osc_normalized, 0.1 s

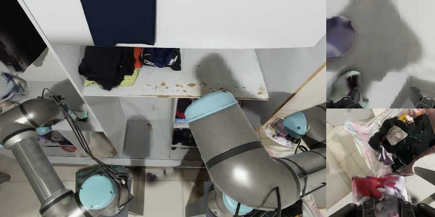R 271 -540 43, 13 -7 -99, -82 55 -14, 39. L 623 764 -339, 65 -19 -74, 70 -22 68, 88. Camera -87 20 842, 51 1 -86, 3 -100 0

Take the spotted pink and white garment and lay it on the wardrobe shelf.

[-0.004, 0.069, 0.018, -0.008, -0.002, 0.044, 1.00, 0.000, 0.000, 0.000, 0.000, 0.000, 0.000, -1.00]
